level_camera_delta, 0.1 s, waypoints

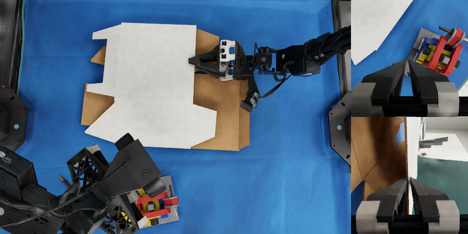R 64 711 285, -98 17 5, -17 -98 -1, 3. L -71 576 4, 33 91 25, 57 1 -82, 3. Camera 789, 2 98 20, 100 -2 0

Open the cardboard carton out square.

R512494513501500506497 L548518537503474497497
